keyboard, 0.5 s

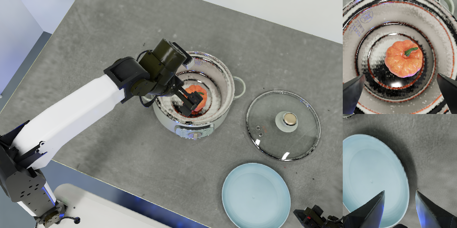R 341 722 -35, -29 89 35, 69 45 -57, 36. L 29 624 290, 42 86 28, 66 -8 -75, 88. Camera 802, 0 94 33, 100 0 0

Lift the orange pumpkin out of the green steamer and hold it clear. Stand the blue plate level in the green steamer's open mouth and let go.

R> a2 f7 s18 k1 e1 j3 x2 L> d24 f2 w7 k3 e2 j2
